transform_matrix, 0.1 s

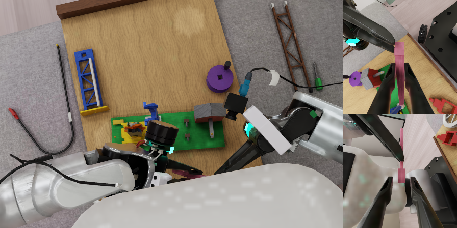R 168 -65 188, -47 85 -23, 27 -11 -96, 22. L 174 -22 189, -18 -74 -65, -84 46 -28, 10. Camera 163 17 781, 19 -4 -98, -20 -98 0
right matrix: 0.838 0.271 -0.473 0.168 0.514 -0.105 0.851 -0.065 0.181 -0.957 -0.228 0.188; gripper: 0.022
left matrix: -0.508 -0.842 -0.183 0.174 -0.494 0.459 -0.738 -0.022 0.705 -0.285 -0.649 0.189; gripper: 0.010

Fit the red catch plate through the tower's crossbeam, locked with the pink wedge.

right matrix: 0.838 0.269 -0.474 0.166 0.515 -0.106 0.850 -0.063 0.178 -0.957 -0.228 0.187
left matrix: -0.509 -0.841 -0.184 0.173 -0.493 0.460 -0.739 -0.022 0.706 -0.285 -0.649 0.189; gripper: 0.000
